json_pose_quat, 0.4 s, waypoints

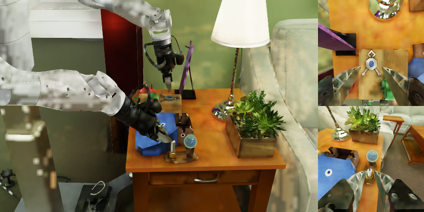R 530 -139 91, 71 20 -68, 27 -96 0, 28. L 537 247 103, 17 0 -98, 0 -100 0, 57. Camera 527 -976 681, -2 87 -49, 100 3 0
{"right": {"position": [0.530, -0.139, 0.091], "rotation": [0.054, -0.907, -0.124, -0.398], "gripper": 0.028}, "left": {"position": [0.537, 0.247, 0.103], "rotation": [0.000, 0.996, 0.001, 0.087], "gripper": 0.057}}

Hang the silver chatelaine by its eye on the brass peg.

{"right": {"position": [0.508, -0.144, 0.123], "rotation": [0.056, -0.906, -0.125, -0.399]}, "left": {"rotation": [0.001, 0.996, 0.000, 0.086]}}
